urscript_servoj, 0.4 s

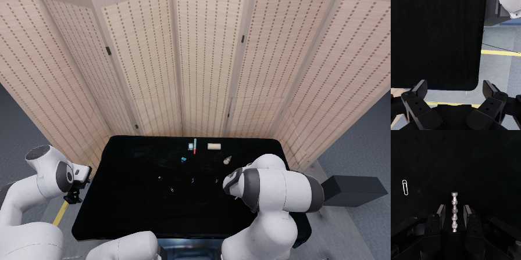R joints 6 5 -17 -166 10 171 -15, 330 -329 40, 1 0 -100, -78 -63 0, 30. L joints 15 -41 25 -147 18 108 73, 251 497 338, -2 2 -100, -100 0 2, 85. Camera -70 -21 1140, 65 -2 -76, -3 -100 0
servoj([0.1095, 0.0920, -0.3000, -2.8978, 0.1784, 2.9872, -0.2592]) # right
rq_move(165) # right
servoj([0.2559, -0.7110, 0.4287, -2.5744, 0.3228, 1.8914, 1.2735]) # left
rq_move(0) # left

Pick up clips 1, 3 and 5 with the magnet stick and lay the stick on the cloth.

servoj([0.0391, 0.1738, -0.1902, -2.8777, 0.3033, 3.0420, -0.3490]) # right
rq_move(166) # right
